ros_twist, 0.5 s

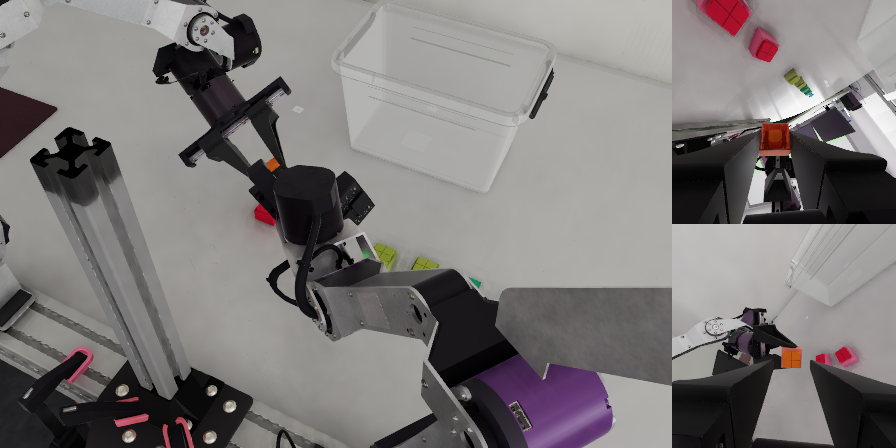R 243 -12 162, 68 64 -35, 10 -56 -82, 45. L 277 32 140, -31 -82 -48, 72 -54 44, 30. Camera -206 -311 735, 57 30 -76, 46 -89 0

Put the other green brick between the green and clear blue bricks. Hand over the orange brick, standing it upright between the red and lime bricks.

right_twist: {linear: {x: 0.047, y: 0.051, z: -0.031}, angular: {x: 0.07, y: -0.02, z: -0.02}}
right_gripper: {position: 0.047}
left_twist: {linear: {x: 0.000, y: 0.000, z: 0.000}, angular: {x: 0.00, y: 0.00, z: 0.00}}
left_gripper: {position: 0.000}
